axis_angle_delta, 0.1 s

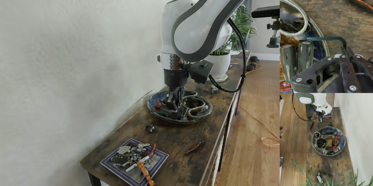R 571 -35 94, -2 1 -100, -9 100 1, 6. Camera 370 433 421, 54 -72 -43, -82 -57 -7

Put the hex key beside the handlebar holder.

position: -0.1 5.1 -0.1; rotation: -0.11 -0.19 0.98 5.1; gripper: 0.0
